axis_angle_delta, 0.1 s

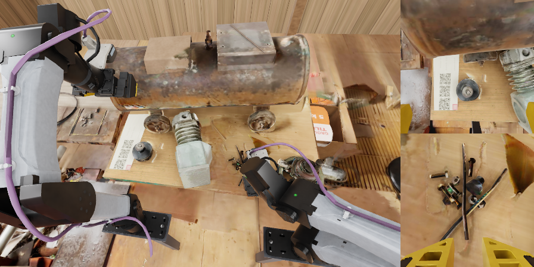R 179 -103 64, 61 21 -76, 32 -95 0, 19. L 275 300 312, 49 1 -87, 4 -100 1, 93. Camera -90 -20 694, 54 14 -83, 14 -99 -7

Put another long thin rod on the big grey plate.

right position: 1.0 0.8 -2.0; rotation: -0.71 0.50 0.50 1.9; gripper: 1.9
left position: 0.0 0.0 0.0
